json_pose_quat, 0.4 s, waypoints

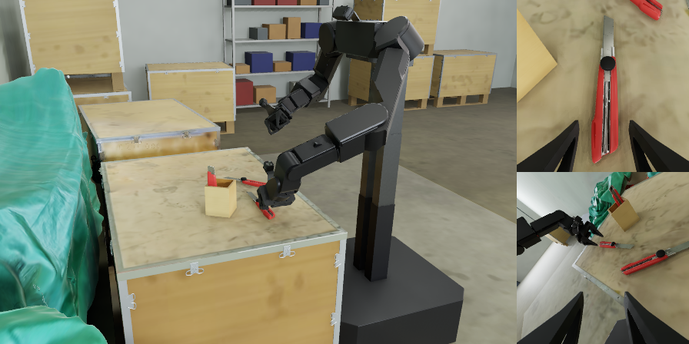R 407 -132 177, 51 82 -26, 54 -54 -64, 40. L 574 245 40, 4 -71 -71, -100 -6 1, 50. Base. Camera 1046 1471 628, -32 -88 -34, -94 34 0
{"right": {"position": [0.407, -0.132, 0.177], "rotation": [0.465, -0.785, -0.112, -0.393], "gripper": 0.040}, "left": {"position": [0.574, 0.245, 0.040], "rotation": [0.265, 0.674, -0.631, 0.277], "gripper": 0.050}, "base": [0.000, 0.000, 0.000]}

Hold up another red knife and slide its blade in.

{"left": {"position": [0.575, 0.247, 0.038], "rotation": [0.263, 0.676, -0.630, 0.278], "gripper": 0.052}}
